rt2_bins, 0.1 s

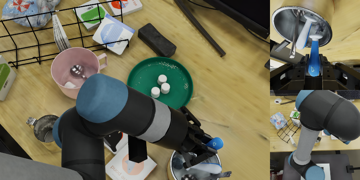R 508 -314 126, 45 -60 -66, 68 71 -18, 20. Camera 284 -315 704, 33 31 -89, 69 -73 0

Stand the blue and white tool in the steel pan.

0 128 128 127 129 128 128 155
